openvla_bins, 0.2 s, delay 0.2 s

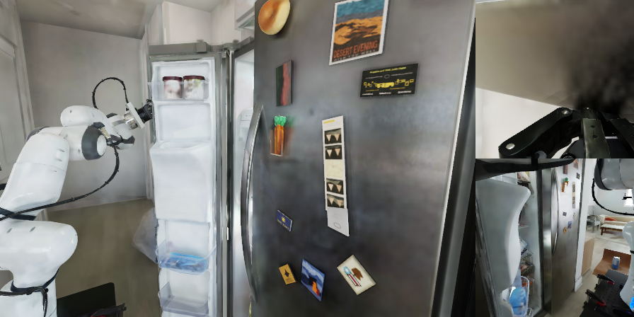R -396 -299 1259, 85 -49 17, 44 86 28, 0. Camera 1416, 1 -99 -16

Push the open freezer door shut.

123 131 107 127 133 134 0
